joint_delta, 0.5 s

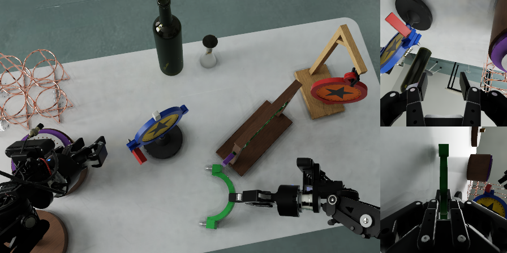R joints 26 -28 19 63 -67 31 31, 295 -94 39, 22 88 -41, 10 40 91, 13. L joints -49 53 -25 -99 66 -19 23, 451 226 180, 62 -35 -70, 16 93 -32, 54. Camera 202 34 1011, 29 -4 -96, -14 -99 0

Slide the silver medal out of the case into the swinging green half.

R487508529500480513493487 L423477505626457391581501
